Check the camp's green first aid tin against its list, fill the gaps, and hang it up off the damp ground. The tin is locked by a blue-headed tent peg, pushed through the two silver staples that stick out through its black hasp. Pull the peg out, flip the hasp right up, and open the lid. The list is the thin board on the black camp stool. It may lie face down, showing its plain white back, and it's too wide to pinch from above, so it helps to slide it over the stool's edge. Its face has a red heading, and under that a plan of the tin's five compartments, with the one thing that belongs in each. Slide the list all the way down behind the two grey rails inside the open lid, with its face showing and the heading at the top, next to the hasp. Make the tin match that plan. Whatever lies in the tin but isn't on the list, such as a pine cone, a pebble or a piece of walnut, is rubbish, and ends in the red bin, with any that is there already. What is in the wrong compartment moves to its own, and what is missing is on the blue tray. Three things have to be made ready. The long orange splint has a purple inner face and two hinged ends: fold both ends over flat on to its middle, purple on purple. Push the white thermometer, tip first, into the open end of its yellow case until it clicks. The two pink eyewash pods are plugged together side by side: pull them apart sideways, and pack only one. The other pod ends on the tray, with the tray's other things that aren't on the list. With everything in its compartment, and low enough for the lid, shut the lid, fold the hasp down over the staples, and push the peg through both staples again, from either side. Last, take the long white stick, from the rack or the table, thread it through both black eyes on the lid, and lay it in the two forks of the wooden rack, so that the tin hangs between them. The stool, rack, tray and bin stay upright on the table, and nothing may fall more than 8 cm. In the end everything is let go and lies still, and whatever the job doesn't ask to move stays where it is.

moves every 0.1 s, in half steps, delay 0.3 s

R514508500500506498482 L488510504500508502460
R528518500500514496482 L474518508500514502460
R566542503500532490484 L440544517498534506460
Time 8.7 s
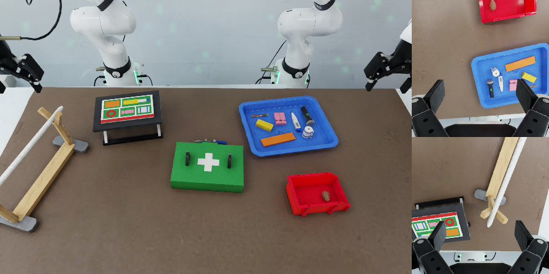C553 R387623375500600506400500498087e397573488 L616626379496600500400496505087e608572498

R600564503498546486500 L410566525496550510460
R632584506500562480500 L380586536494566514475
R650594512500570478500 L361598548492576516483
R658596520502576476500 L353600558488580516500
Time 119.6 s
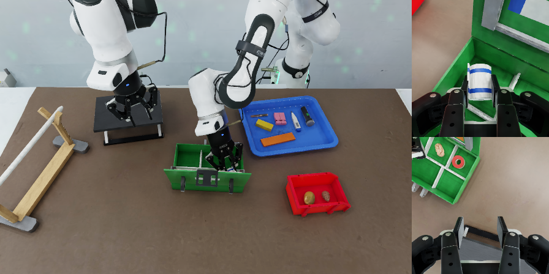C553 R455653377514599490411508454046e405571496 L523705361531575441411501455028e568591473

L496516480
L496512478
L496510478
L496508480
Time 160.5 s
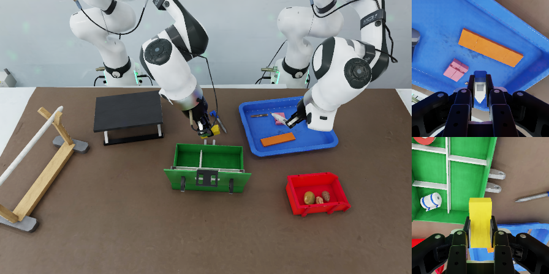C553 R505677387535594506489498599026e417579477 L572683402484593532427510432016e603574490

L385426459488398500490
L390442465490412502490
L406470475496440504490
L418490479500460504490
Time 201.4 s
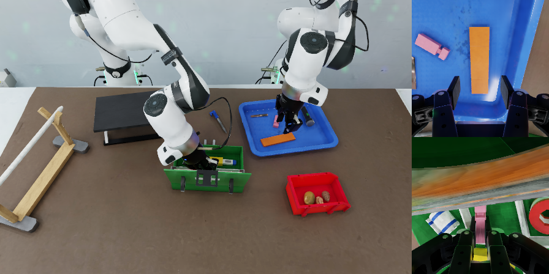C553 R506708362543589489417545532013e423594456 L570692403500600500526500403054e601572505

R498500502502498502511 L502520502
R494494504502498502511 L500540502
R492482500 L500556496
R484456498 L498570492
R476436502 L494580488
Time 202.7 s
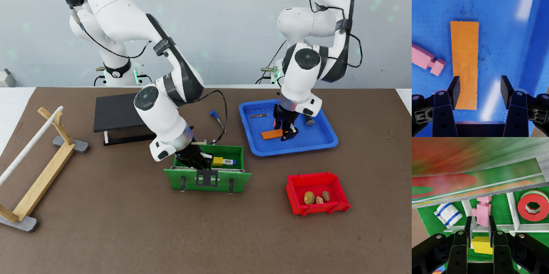C553 R502699363543590491416544532024e420590459 L571706405501600501526501403054e600572498

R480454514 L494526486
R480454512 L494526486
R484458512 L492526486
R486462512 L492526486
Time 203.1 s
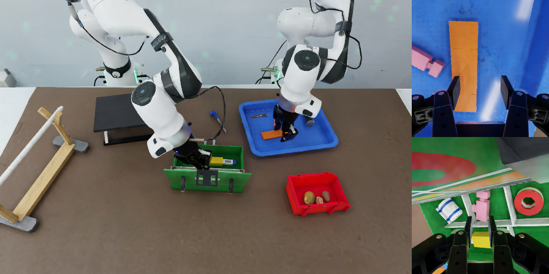C553 R500696363543590491416543532024e419588461 L571707405501600501526500403054e600573497

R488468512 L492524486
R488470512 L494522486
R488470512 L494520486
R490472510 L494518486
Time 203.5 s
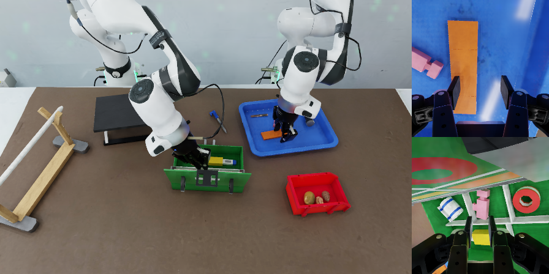C553 R500695363543590491416543532024e418587462 L571708405501600501526500403054e600573496

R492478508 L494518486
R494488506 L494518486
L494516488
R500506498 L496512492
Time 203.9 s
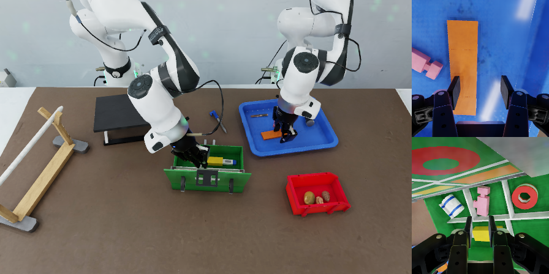C553 R499692364543590490416544531024e418586464 L571709405501600501526500403054e600573495

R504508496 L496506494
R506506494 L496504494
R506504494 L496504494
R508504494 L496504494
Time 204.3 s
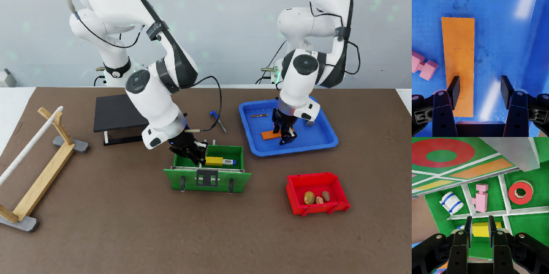C553 R497690366543590490416543532024e417584466 L571710404500600500526500403054e600573494

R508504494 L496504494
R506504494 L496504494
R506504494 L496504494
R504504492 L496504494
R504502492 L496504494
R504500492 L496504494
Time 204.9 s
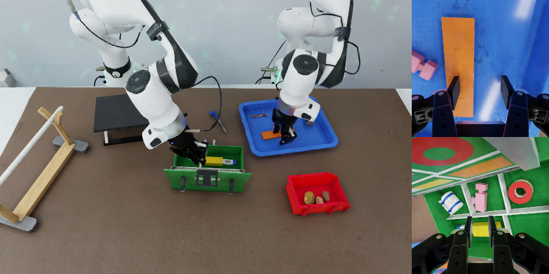C553 R498691366542590490416543532024e417584466 L571710404500600500526500403054e600573494

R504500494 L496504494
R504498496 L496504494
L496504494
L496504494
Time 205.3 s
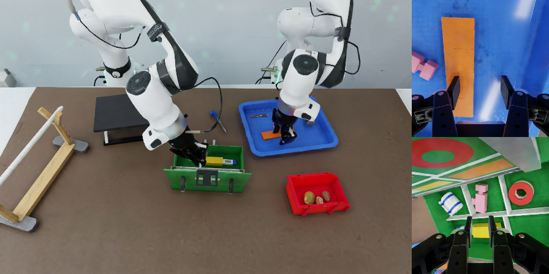C553 R498691365543590490416543532024e417585466 L571710404500600500526500403054e600573494

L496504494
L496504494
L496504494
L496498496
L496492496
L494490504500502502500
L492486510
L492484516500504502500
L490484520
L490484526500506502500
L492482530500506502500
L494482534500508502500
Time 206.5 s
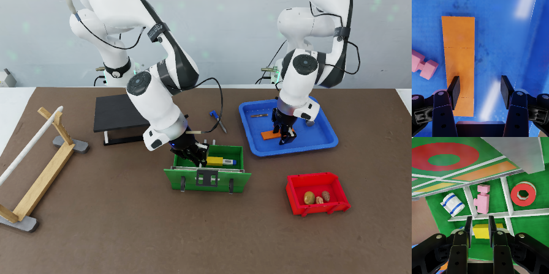C553 R498691365543590490416544532024e418585465 L570710404500600500526500403054e600573494

L496482530500506502500
L498482526
L498482522
L498482520
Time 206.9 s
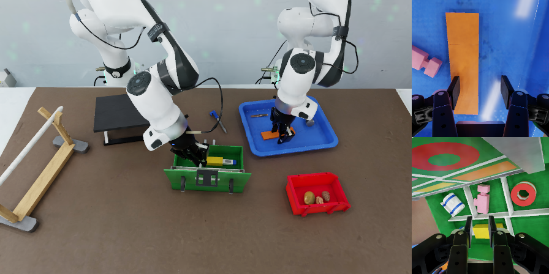C553 R498691365543590490416544532024e418585465 L569710406501600500524500403054e600573495

L498482518
L498482516
L500484512
L502490508
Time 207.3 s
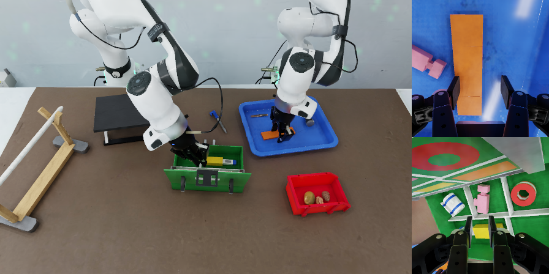C553 R498691365543590490416544532024e418585465 L569710407501600500523500403054e600573496

L502496504
hold
L500504498
L498506498
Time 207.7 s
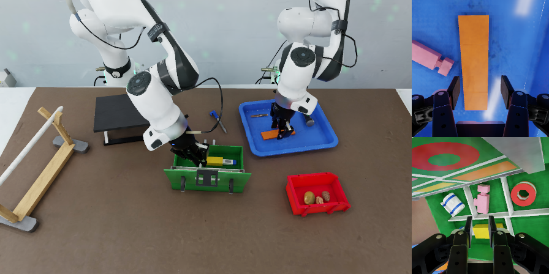C553 R498691365543590490416544532024e418585465 L569708409500600499522499402054e600572500

L498506498
L496506498
L496506496
L496506496
L498506496
L498504496
L498502496
L496500494
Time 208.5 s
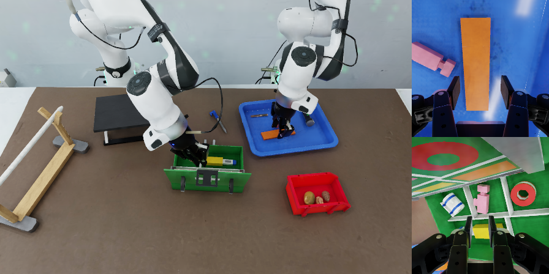C553 R498691365543590490416544532024e418585465 L569708409500600500522500402054e600572500

L496500494
L496498494
L498498494
L498498496
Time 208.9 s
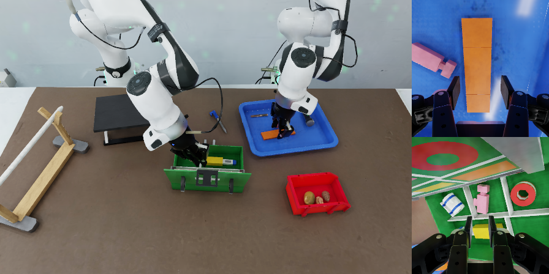C553 R498691365543590490416544532024e418585465 L569708410500600500522500402054e600572500

hold
hold
hold
hold
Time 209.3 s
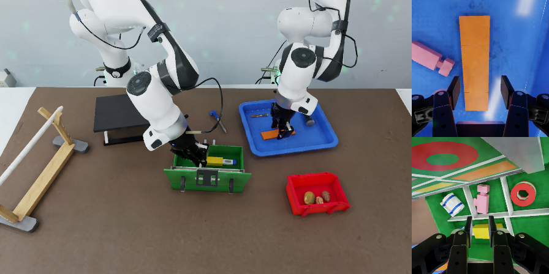C553 R498691365543590490416544532024e418585465 L569708409499600500522500402054e600572499

L500504500
L500508500
L500514502
L500518502
L500516500
L500514500
L502512500
L502508500
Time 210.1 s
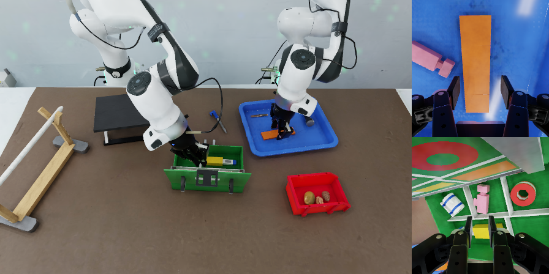C553 R498691365543590490416544532024e418585465 L569709409499600501522501402054e600572498

L502506500
L502504500
hold
hold
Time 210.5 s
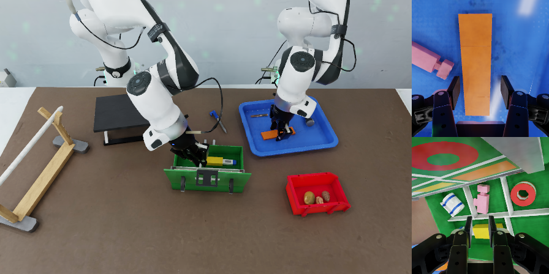C553 R498691365543590490416544532024e418585465 L569711409499600501522501402054e600573497

hold
L504502500
L504502502
L504502504
L504502504
L504500502
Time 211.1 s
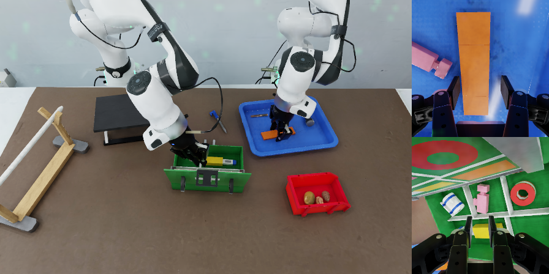C553 R498691365543590490416544532024e417585465 L569711409499600500522501402054e600573496

hold
hold
hold
hold
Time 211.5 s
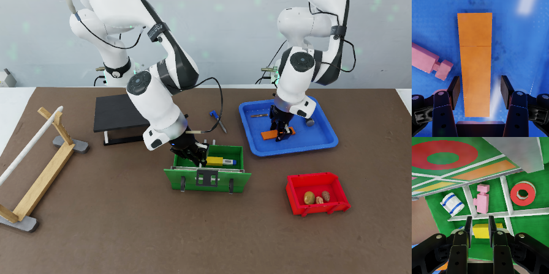C553 R498691365543590490416544532024e417585465 L569711409499600500522500402054e600573496

L502498500500500500460
L502498500500500500460
L502498500500500500460
L502498500500500500465
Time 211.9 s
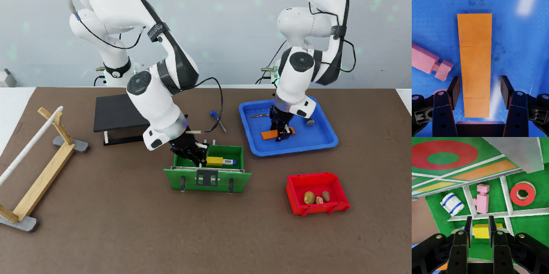C553 R498691365543590490416544532024e417585465 L569712409499600500522500402053e600573496

L502498500500500500466
L502498500500500500466
hold
hold
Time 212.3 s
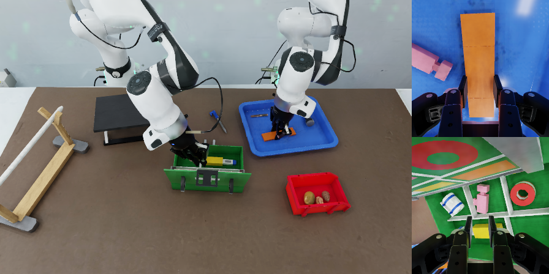C553 R498691365543590490416544532024e417585465 L569711409499600500522500402034e600573496

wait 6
R506490504506504492475 L500488500
R512480508514508486475 L500480502
R528450522536518470477 L494454500498504500490
R546422533557526457494 L490432502500510502490
R562388539577532445500 L464406500496528508490
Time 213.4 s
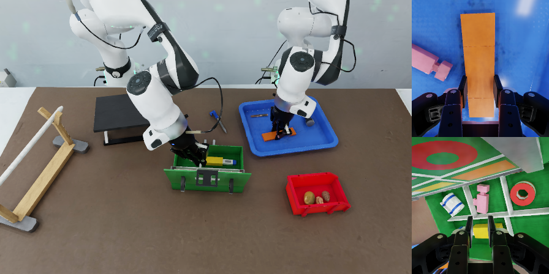C553 R498691365543590490416544533014e417585465 L569711409499600500522500402034e600573497

R574368539589534439500 L438388497492546516490
R580360539599532441500 L398380495486570524490
R584360537605528443500 L372380496480588528490
R586372529603522449500 L358382496474600528490
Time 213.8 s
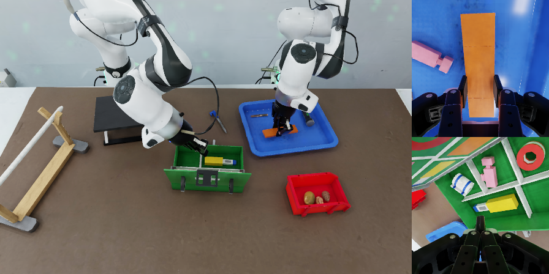C553 R503681371558581507431544557000e415584465 L568703408499600497515497401034e600572503

R584386519599516453500 L352386494470604528490
R570414507579510461500 L352388488464606526490
R556432495560506469500 L350390484458604525490
R538454486536504474500 L360398482456596523490
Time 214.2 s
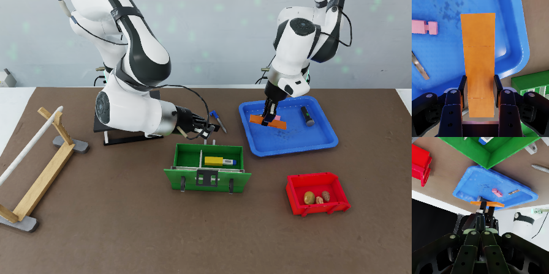C553 R512661381577556532450521584000e412586462 L551686407485598489473485405034e602572513

R528464482520502480500 L370406482458588519490
R526472484510502482500 L400428485466566516490
R528476488506502484500 L424446487474548512490
R542484501506502484500 L452468487486530510490
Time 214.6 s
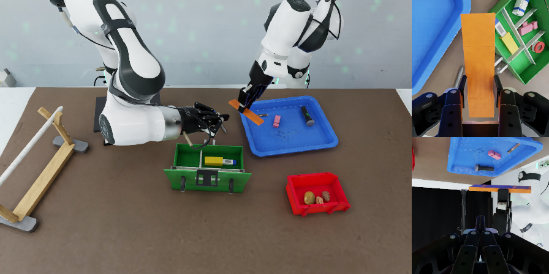C553 R518655384582538542455500589000e412590457 L530670405466592481433462436034e605572516

R554494511506502484500 L470484490494516508490
R564502517504502486500 L480492490498508506490
R570510521504504486500 L482496492500506506490
R562508515502504488500 L482498492500504506490
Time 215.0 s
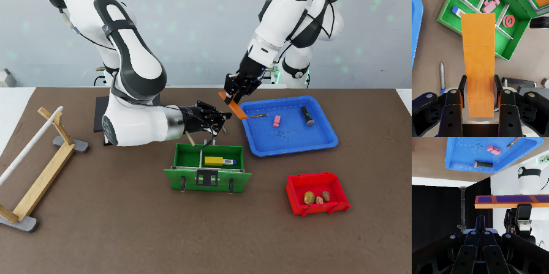C553 R520654385583536543454498589000e412590456 L521662404458588477422453460034e607572516

R550506507502504488500 L482498492500504506490
R534498494500504486500 L484498492500504506490
R526496490502506486500 L484498492
R520494484502506486500 L488502492
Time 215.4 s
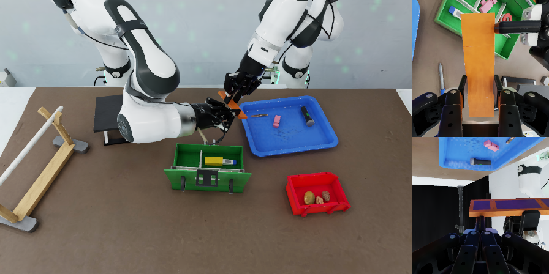C553 R527656390582535545453497588000e414590457 L520661404457588478421452461034e607572516

R518492482500506486500 L494506494
R518490482500504486500 L498506496
R518490482500504486500
R514494486500504488500
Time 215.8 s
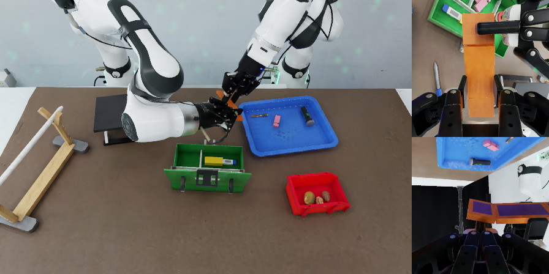C553 R528656392582535545453497588000e415590457 L518660404455586478422450463034e607571515

R512498488498502490500 L504498502
R508498492498500494500 L504496502
R504496494 L504496502
R502494496 L504498502
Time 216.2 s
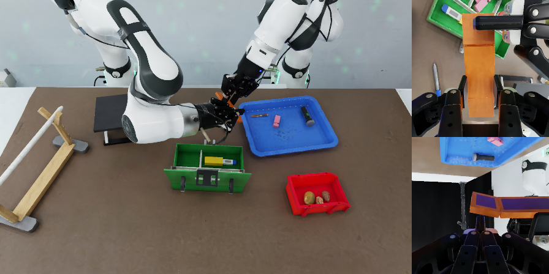C553 R530656390585532543455498589000e415591456 L518661403455587478422450463034e606571513

R500494496 L504498502
R498496498 L504498502
L504498502
L502498502
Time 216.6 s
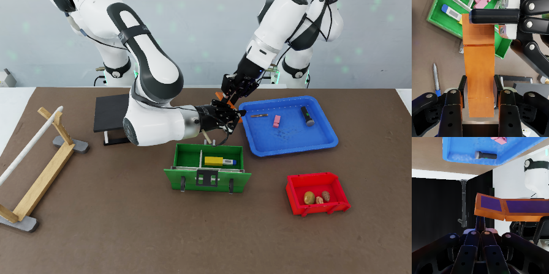C553 R531656390585530543455500589000e415592455 L518661403455587478422450463034e606571513

R498502502 L502498502
R498502504 L502498502
R498502504 L502498502
R498500504 L502498502
L502498502
L502498502
hold
L502502502
L502502502
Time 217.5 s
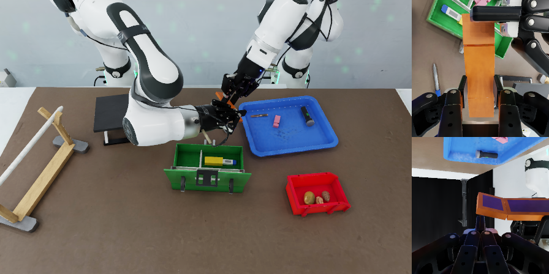C553 R531655389585530543455500589000e415592455 L518661403455586478422450463034e606571514

L502502502
R494506500 L502502502
R492510496500500504500 L502502502
R484524490500498506500 L502502504
R478536488500498510500 L502502504
R474546488500498508500 L502502504
R472548490500498508500 L502502504
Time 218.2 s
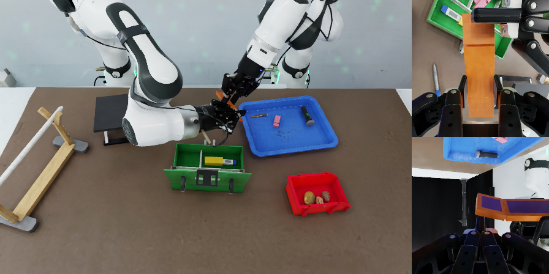C553 R531655389585530543455500589000e415592455 L518661403455586478422450463034e607571514

R468548498500498506500 L502502504
R464548508
R462542522
R458538531496496502500
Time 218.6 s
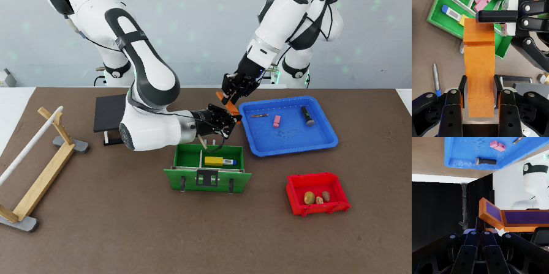C553 R528660387585532543456498590000e414593454 L518661403455586478422450463034e607571514

R461526542494496504500
R463512548494498504500
R471496548494500504500
R477484546494500504500
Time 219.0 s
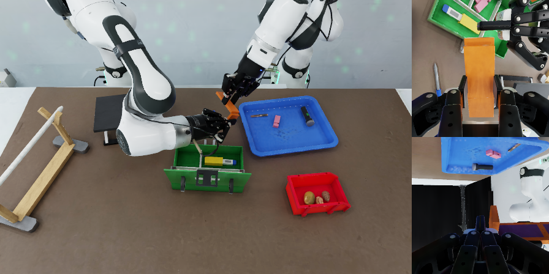C553 R524665389584531544455497589000e413593453 L518661403455587478422450463034e607571514

R483476540494502502500
R490474532
R492478524
R494482518
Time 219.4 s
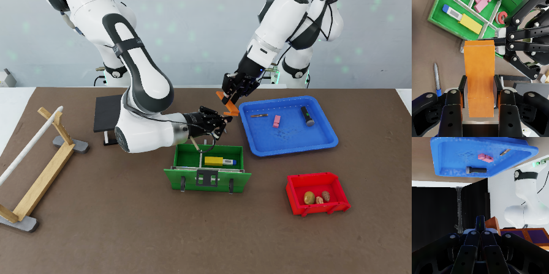C553 R521667393583532545453497588000e412591455 L518661403455587478422450463034e607571514

R496488514
R496490512
R486500516
R476508520
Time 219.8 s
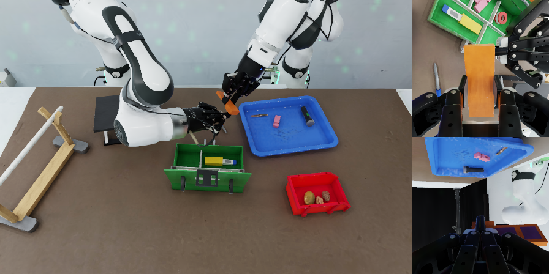C553 R521665396583534545453497588000e412589458 L519661403455586478422450463034e607571514

R457508543
R443502563
R433488589
R427474605496504500500
